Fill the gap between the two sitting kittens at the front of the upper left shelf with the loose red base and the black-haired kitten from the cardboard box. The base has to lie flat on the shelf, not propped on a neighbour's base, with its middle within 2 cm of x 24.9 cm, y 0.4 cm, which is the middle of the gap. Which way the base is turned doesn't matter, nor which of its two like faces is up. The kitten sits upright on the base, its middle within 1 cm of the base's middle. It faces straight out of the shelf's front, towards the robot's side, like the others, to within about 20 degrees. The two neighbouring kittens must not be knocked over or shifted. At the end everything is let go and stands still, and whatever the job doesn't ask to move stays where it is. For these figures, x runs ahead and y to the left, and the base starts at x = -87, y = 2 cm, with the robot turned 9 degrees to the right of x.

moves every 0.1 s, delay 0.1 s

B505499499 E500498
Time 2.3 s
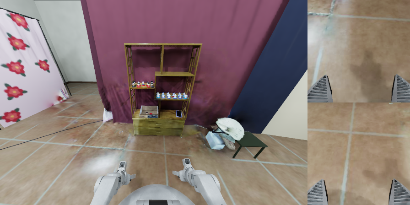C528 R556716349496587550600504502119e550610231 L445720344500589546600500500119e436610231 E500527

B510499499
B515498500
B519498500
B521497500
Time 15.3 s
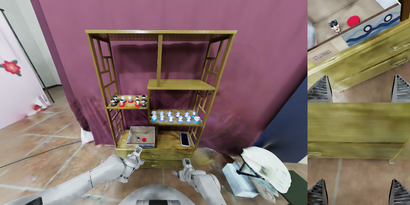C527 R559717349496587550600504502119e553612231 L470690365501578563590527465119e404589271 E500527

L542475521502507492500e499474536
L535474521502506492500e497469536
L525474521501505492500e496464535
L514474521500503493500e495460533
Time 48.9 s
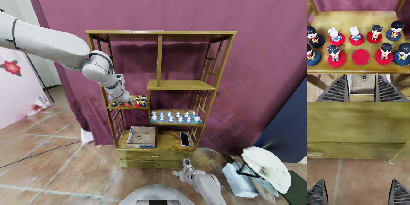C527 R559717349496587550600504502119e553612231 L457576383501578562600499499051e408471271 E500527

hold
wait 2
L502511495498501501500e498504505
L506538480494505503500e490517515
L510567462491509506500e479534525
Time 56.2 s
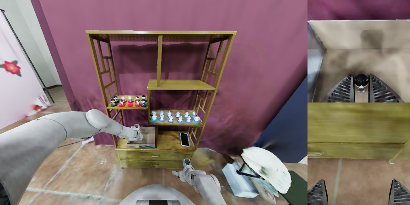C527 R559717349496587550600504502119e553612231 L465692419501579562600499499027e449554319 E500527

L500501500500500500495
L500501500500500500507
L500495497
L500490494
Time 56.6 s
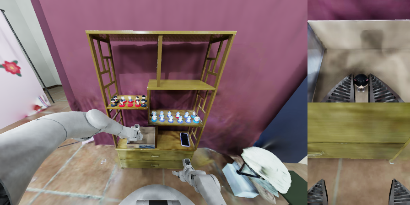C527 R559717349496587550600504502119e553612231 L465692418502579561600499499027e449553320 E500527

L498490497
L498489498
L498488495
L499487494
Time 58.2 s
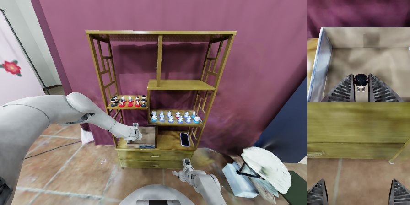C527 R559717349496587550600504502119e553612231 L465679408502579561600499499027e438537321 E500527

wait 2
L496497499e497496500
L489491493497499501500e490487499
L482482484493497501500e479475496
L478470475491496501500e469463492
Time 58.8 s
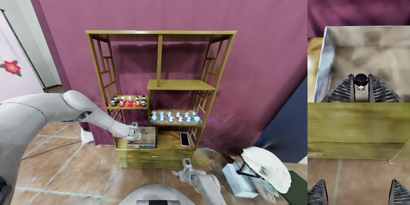C527 R559717349496587550600504502119e553612231 L462677406500581559600500500027e435533320 E500527

L478459465490496500500e461454485
L485447457489497499500e455449477
L495436451489500498500e451448467
L505427446491504497500e450450458
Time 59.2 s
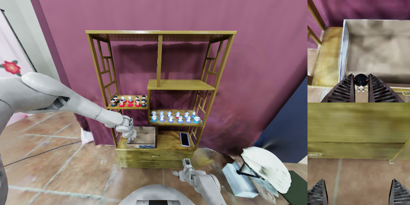C527 R559717349496587550600504502119e553612231 L455660390497588547600501503027e420517314 E500527

L514422443493508497500e451456450
L521419444496512497500e454465445
L523421446500514498500e458475443
L522426450503515499500e463484444
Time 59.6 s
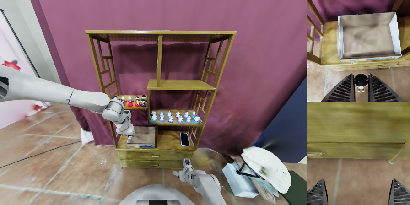C527 R559717349496587550600504502119e553612231 L460631367505592539599499490027e402501295 E500527

L520435456505515500500e470492450
L516447465506514501500e477498458
L512461474506511501500e484502469
L507477484504506501500e490502481
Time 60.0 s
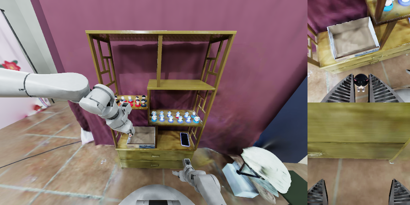C527 R559717349496587550600504502119e553612231 L467608351512589543596502470027e391498278 E500527

L503490493e496501493
L502498497
L501500498
L501501498
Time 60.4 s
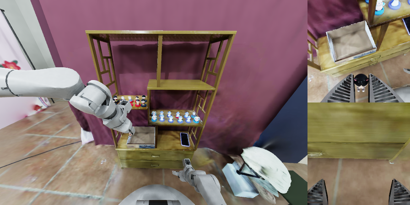C527 R559717349496587550600504502119e553612231 L468604349513588545594503467027e388498274 E500527

L501501498
L501501498
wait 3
L498495508500498500500e503494501
L491477532503492499500e512477502
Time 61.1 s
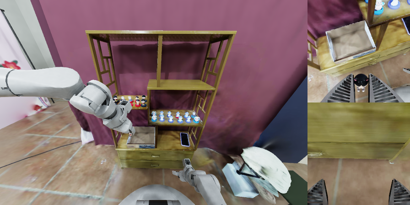C527 R559717349496587550600504502119e553612231 L468604348512589545595503467027e389496274 E500527

L481451563507484497500e523457499
L474426584512479496500e532445493
L470415584516479496500e533448488
L477431560514485498500e524463487
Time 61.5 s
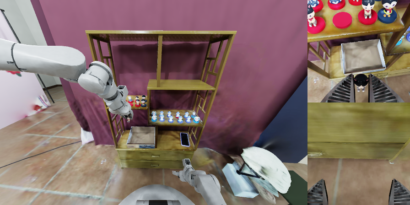C527 R559717349496587550600504502119e553612231 L461586370506584554599500489027e397483273 E500527

L489462529508493499500e512483493
L497488509
L499498503
L500498503
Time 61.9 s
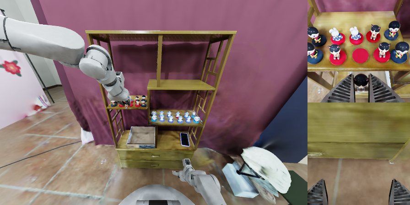C527 R559717349496587550600504502119e553612231 L457573381501579561600500498027e402475270 E500527

L500498503
L500498502
L500499501
hold
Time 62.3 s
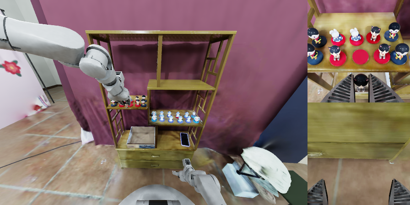C527 R559717349496587550600504502119e553612231 L457573381501579562600499499027e402475270 E500527

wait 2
L500500506
L500500512
L500502514
L500503514e517489509
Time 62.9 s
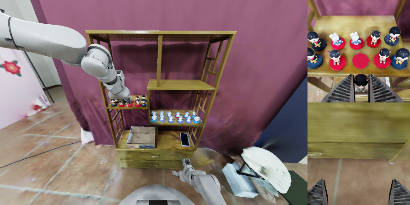C527 R559717349496587550600504502119e553612231 L457572385502578562600499499027e404474272 E500527

L500503514e518489509
L499499515
L500501515
L500503510
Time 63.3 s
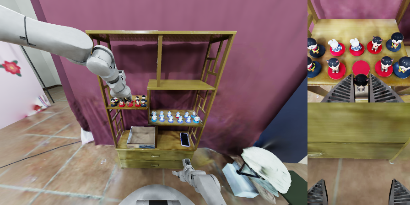C527 R559717349496587550600504502119e553612231 L457572390501578562600499499027e409472275 E500527

L500505510
L501505512
L500505514
L500505515
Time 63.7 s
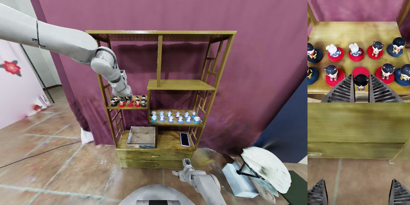C527 R559717349496587550600504502119e553612231 L457573395502578562600498499027e411472278 E500527

L499505510
L499507508
L500508510
L500509509
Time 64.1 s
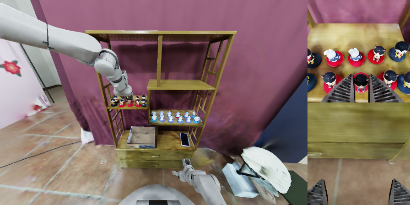C527 R559717349496587550600504502119e553612231 L457574399502578562600498499027e413473282 E500527

L500511507
L500509504
L500507503
L500504502
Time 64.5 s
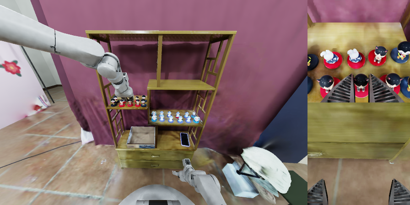C527 R559717349496587550600504502119e553612231 L457577402502579562600499499027e415474284 E500527

L500502501
L499501501500501501514
L499501500500501501511
L500502500500500501507
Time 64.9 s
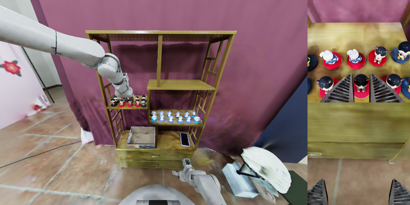C527 R559717349496587550600504502119e553612231 L457578402502578562600499499034e415474285 E500527

hold
hold
hold
L500496496
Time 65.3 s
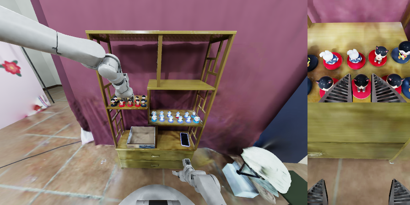C527 R559717349496587550600504502119e553612231 L457578402501578562600500499037e415474285 E500527

L500491494
L500488491
L500488489
L500492491
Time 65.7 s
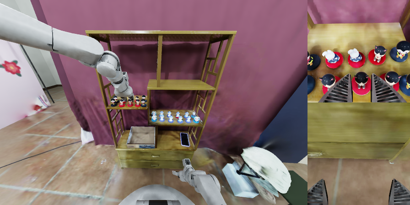C527 R559717349496587550600504502119e553612231 L457575400501578562600500499037e414473283 E500527

L500496495
L500498496
L500499496
L500499496
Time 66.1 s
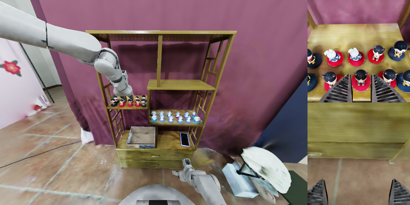C527 R559717349496587550600504502119e553612231 L457573398501578562600500499037e413472281 E500527

L499499496
L499499496
L500499496
L500500496
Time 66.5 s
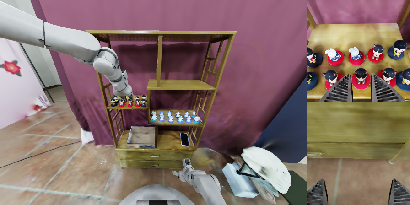C527 R559717349496587550600504502119e553612231 L457573397501578562600500499037e413472280 E500527

L500500496
L499499497
L499498497
L499499496
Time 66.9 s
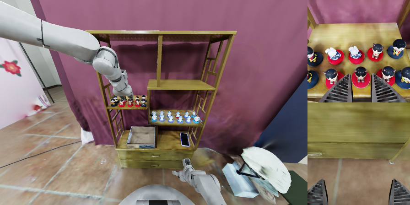C527 R559717349496587550600504502119e553612231 L457572396501578562600500499037e412472279 E500527

L500500496
L500500497
hold
hold
